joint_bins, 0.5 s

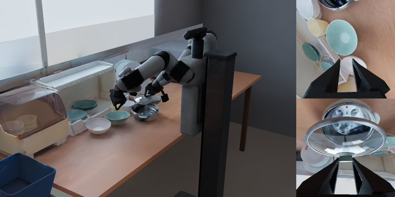R joints -84 53 -110 -138 -79 16 -66, 382 -57 162, 69 -2 -73, 0 100 -3, 34. L joints -32 83 -47 -145 -23 23 -53, 440 165 141, 35 -17 -92, -82 41 -39, 33. Torso joints 560. Base. Camera -786 1539 858, 55 -76 -34, -81 -59 0

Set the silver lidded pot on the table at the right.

125 118 122 132 132 136 125 0 128 128 128 128 128 128 128 97 128 128 128 128
